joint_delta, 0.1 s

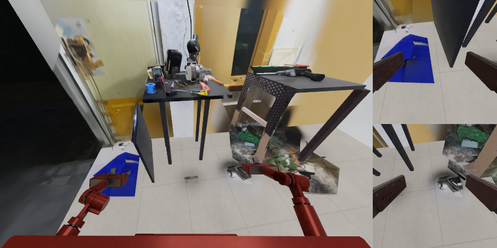R joints 112 -77 -86 -77 17 53 -9, 602 -405 -407, 73 1 -68, 0 -100 -1, 94. L joints -80 -87 103 -100 18 44 -22, 556 420 -445, 75 4 -66, 3 -100 -2, 94. Torso joints 371. Base. Head 0 37. Camera 107 1 300, 79 0 -61, 0 -100 0

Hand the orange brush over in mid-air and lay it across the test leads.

T514 B500500500
